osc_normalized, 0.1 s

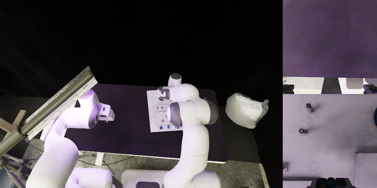R 628 -240 62, -2 -1 -100, 8 -100 1, 11. L 328 243 305, 0 1 -100, -5 -100 -1, 78. Camera -102 -42 1215, 56 3 -83, 2 -100 -3

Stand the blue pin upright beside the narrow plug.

[-0.087, -0.031, -0.001, 0.001, -0.004, -0.007, 1.00, 0.000, 0.000, 0.000, 0.000, 0.000, 0.000, -1.00]
